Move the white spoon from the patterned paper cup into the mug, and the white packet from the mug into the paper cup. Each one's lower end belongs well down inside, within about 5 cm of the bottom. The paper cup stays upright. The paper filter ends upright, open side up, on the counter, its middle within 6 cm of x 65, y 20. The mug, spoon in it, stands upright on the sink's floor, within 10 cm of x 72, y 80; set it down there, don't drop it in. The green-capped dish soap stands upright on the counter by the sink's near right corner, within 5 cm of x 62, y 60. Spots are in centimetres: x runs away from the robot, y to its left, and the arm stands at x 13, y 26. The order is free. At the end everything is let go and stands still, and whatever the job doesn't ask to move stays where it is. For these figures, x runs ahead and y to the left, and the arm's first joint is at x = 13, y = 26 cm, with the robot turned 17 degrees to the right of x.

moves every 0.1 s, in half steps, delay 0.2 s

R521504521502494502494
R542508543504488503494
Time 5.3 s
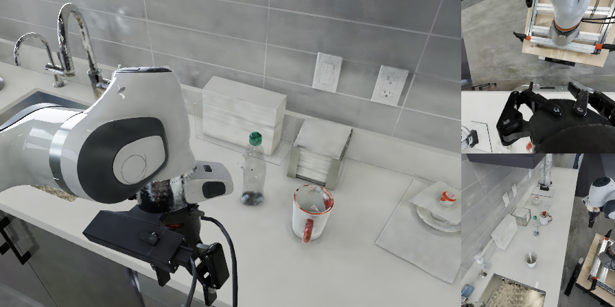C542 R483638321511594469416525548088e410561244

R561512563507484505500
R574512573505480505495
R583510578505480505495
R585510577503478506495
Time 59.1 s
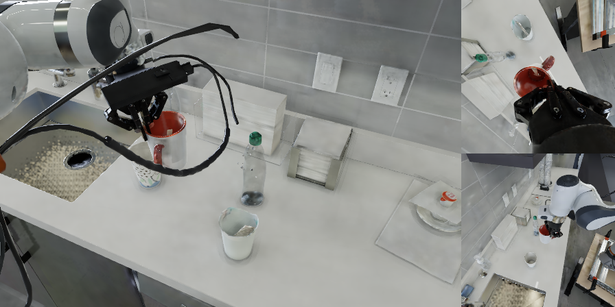C542 R453626405510599505414511450007e435550283

R428492532499494504493
R428492536498494502493
R431494541500494502493
R422496549500494500493
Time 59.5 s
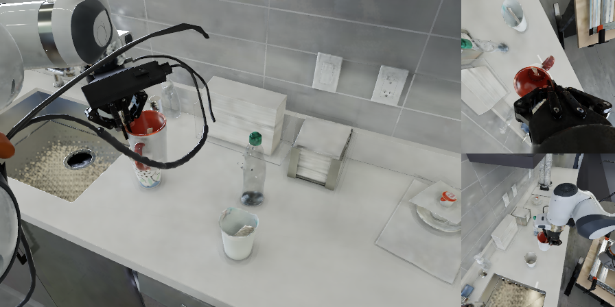C542 R442628410508600504416509447007e436551287

R437492541
R433494543502494500493
R429496546502492502493
R422498551502492502493
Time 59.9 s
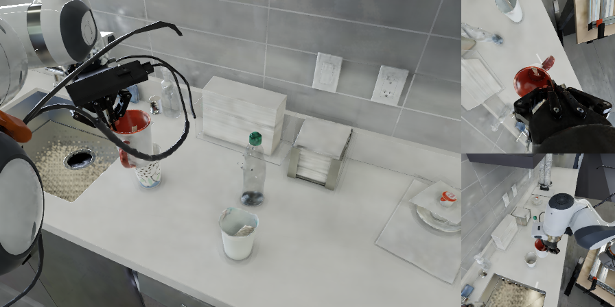C542 R432631415508600504417509445007e437552293

R435494543502494502493
R432496547502494502493
R430496550502494502493
R421498555504492499493
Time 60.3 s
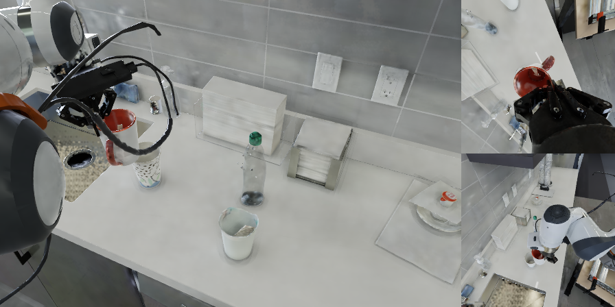C542 R422635420508600504419508442007e438554300

R433494545502494500493
R429496546502494502493
R428498548502494502493
R422498553502494502493
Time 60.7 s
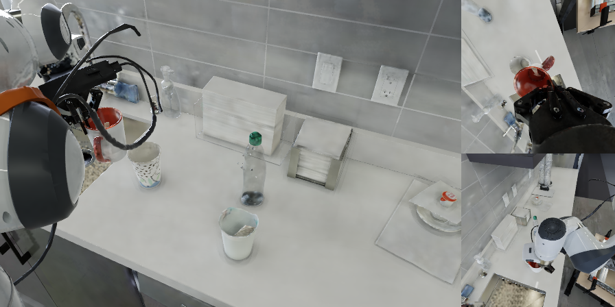C542 R412638426508600505421509440007e439557308

R435494543
R433496543500494500493
R431498543500494500493
R421498547498492498493
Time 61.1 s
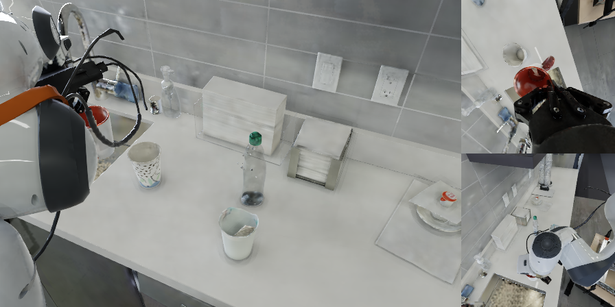C542 R402641432507600506422509438007e438562316

R436494535498494498493
R436500537496494499493
R437506541498494498493
R431510545498494498493
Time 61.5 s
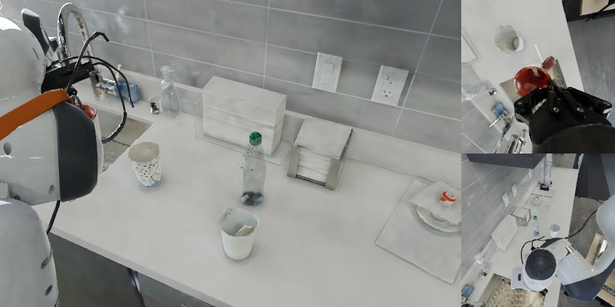C542 R392645438507600507425509435007e436568324

R444504538
R447514539498496498493
R451522541498494498493
R450530547498494498493
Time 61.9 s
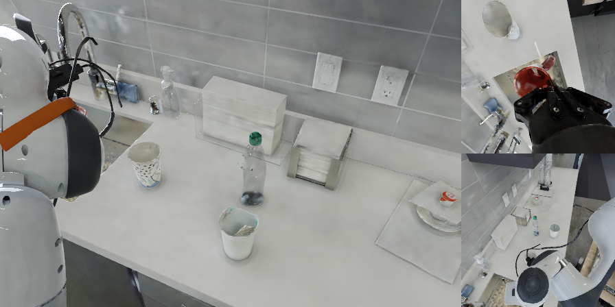C542 R383650444506600507426509433007e433575332

R460520536498494498493
R466530531497496496493
R471540528497494496493
R473550528497494496493
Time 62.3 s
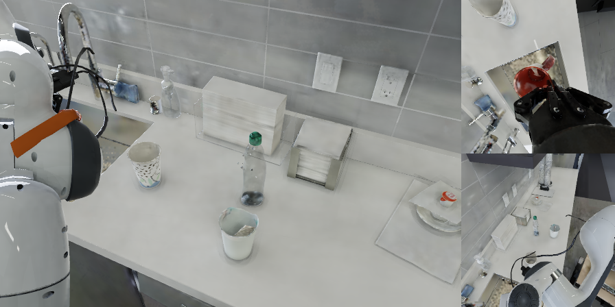C542 R377658450505600507428508431007e429584338

R479536521499496496493
R484542516
R489548511
R493558509
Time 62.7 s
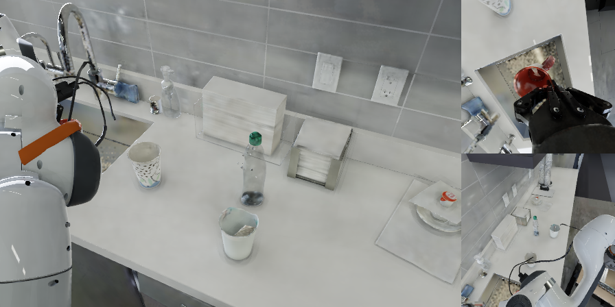C542 R374669452506600505429508430007e426591343

R495542507
R496548503
R498552500
R498562498
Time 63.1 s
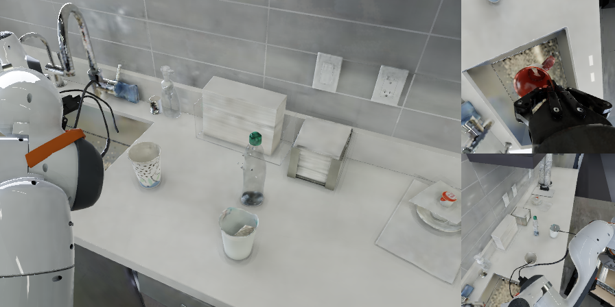C542 R374680453505600505429507430007e426595345

R498544498
R498550498
R498554498
R498562500
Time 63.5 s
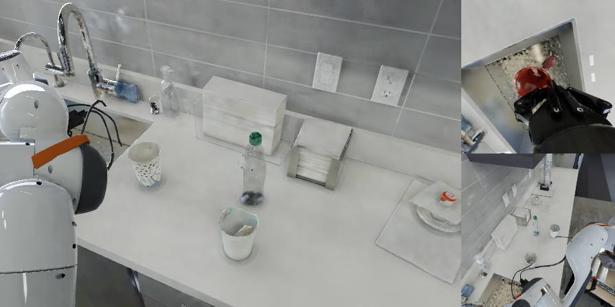C542 R373692453505600505429507430007e426599347

R500546500
R500544500
R500536502
R498530502
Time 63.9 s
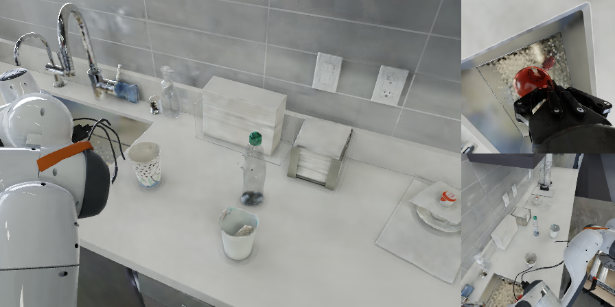C542 R373703453505600505429507430007e426603348

R498526502
R498518502
R499510504
R499504506
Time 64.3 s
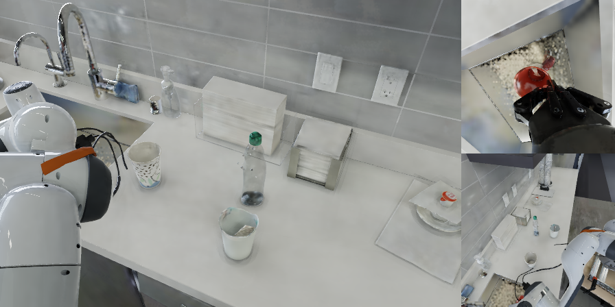C542 R373711452505600505429507430007e425607349

R499494506
R499492506
R499496506
R501502506
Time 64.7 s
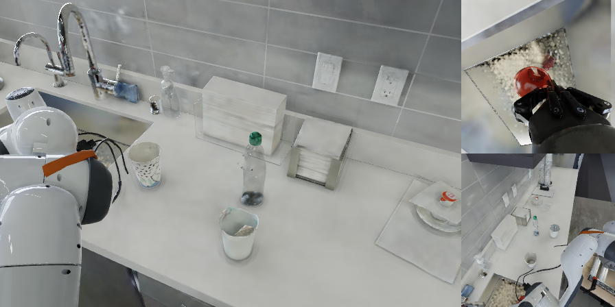C542 R373714452505600505429507430007e425608350

R501508506
R501508504
R501508504
R501508504
R501506504
R501506504
R501506504
R501506504
R502506502
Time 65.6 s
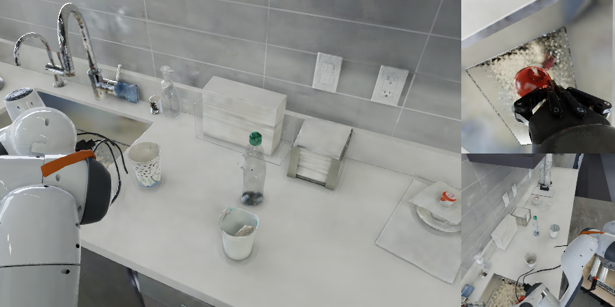C542 R373714453506600506429509430007e424608350

R502506502
R502506500
R502506500
R502506500498500500523
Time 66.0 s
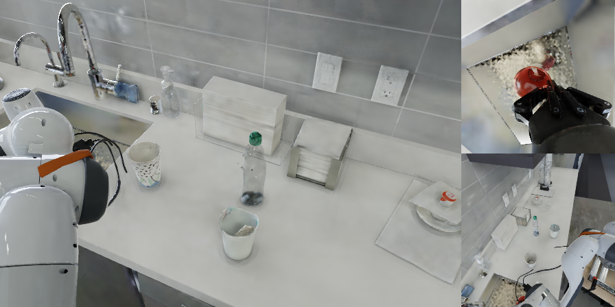C542 R373714453507600507430510430007e424608350

R502506500498500500523
R502506500498500500522
R498498500498498502513
R494488501
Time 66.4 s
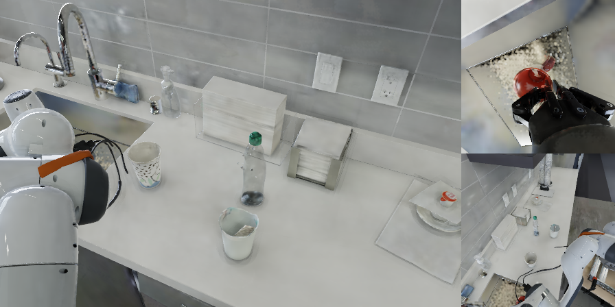C542 R374716453507600506429510430025e424609350

R494482501
R496486499
R497490494
R499494492
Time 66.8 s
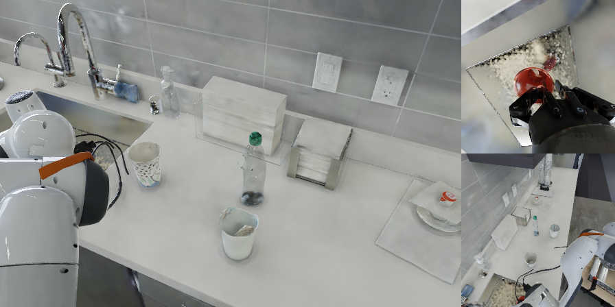C542 R373715454507599507429510430030e423610350

R501496490
R503496492
R505496491
R505448493
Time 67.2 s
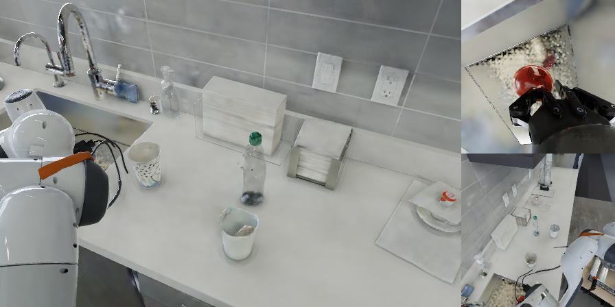C542 R373715454506600507430509429030e423609350

R505400493
R505358495
R505336493
R515334488
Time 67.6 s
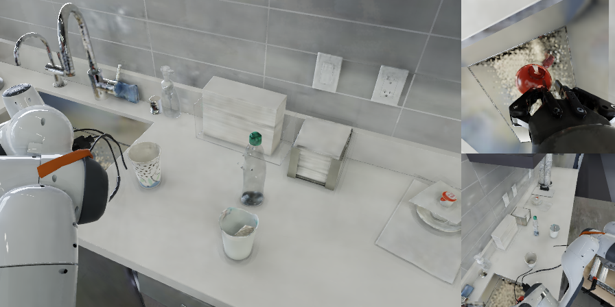C542 R372706454506600506430508429030e424605348

R520342483
R552370463500496498500
R580394447498492498500
R598436434498490498500
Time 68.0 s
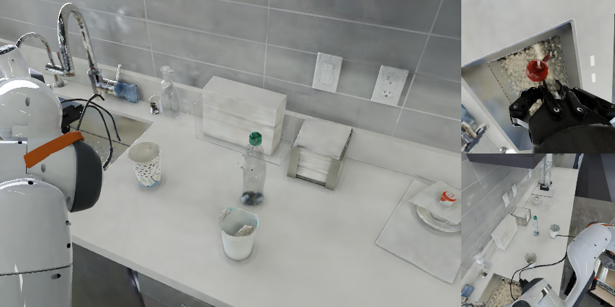C542 R374680454505600507430508429030e427593344

R607464427496490497500
R601484426497490496500
R571498442502492498500
R565500445504492499500
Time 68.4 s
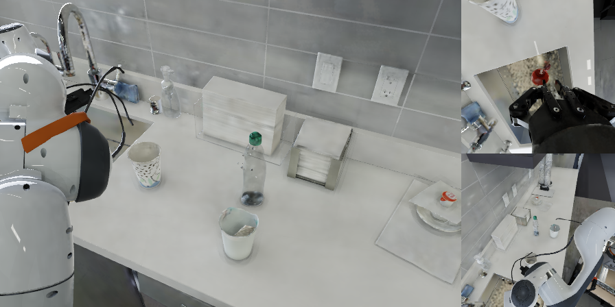C542 R388670446506600503434506425030e434581337

R567498445504492501500
R577492441504490501500
R565490455504492501500
R569488455504492501500
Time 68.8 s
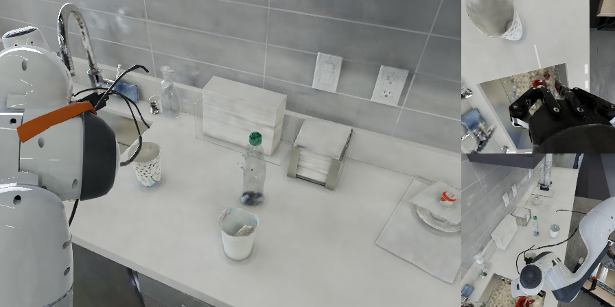C542 R397670438505600502437505422030e439573330

R568488453506492501500
R574488448506492501500
R561490458506494501500
R565488457506492501500
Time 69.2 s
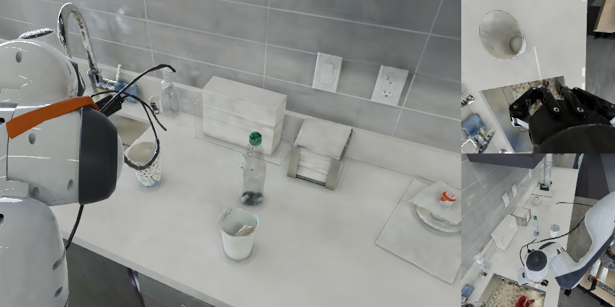C542 R408668432505600501441504420030e442566322

R567486457506492501500
R574486452506490501500
R562488464506492501500
R566486463508492499500
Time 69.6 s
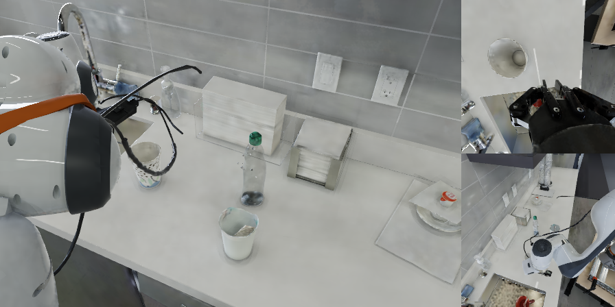C542 R418667425504600500444502417030e444561315

R568486463508492499500
R575486460508490501500
R563488469508492501500
R569488471508492499500
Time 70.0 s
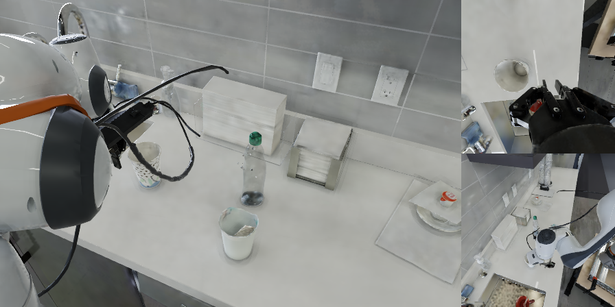C542 R428665418503600500448502415030e444558308

R575488470508492499500
R583488469508492499500
R570488477508494499500
R574488478508492499500
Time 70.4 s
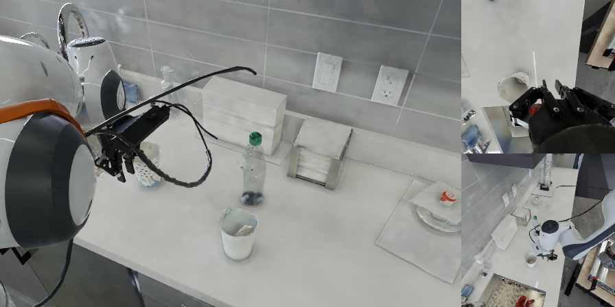C542 R438664413503600499451501413030e443555302

R576488478508492499500
R583488475508490501500
R570490481508492499500
R572490480508492499500
